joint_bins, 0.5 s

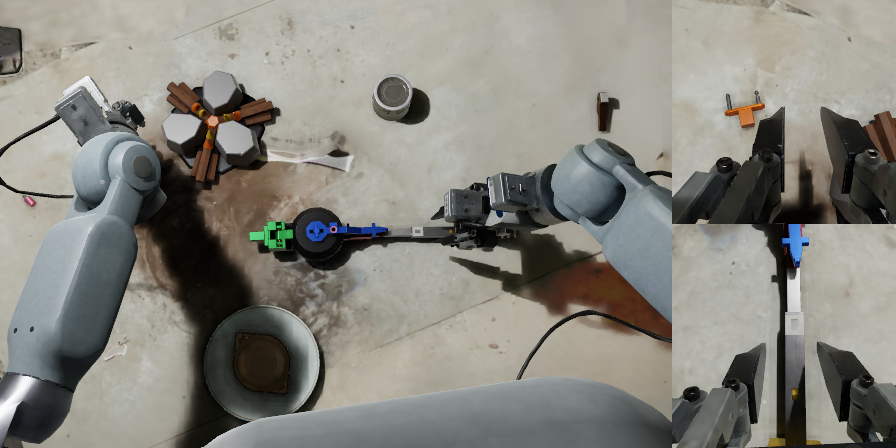R joints -57 48 -10 79 -7 -6 -51, 326 -166 50, 5 53 -85, 99 -10 0, 35. L joints 51 -65 -2 -79 -68 22 -48, 558 297 112, 58 22 -79, 44 -89 8, 23. Camera 117 19 1204, 20 -3 -98, -14 -99 0

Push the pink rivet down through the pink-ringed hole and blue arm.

128 128 128 128 128 128 128 87 155 123 82 141 137 118 125 57
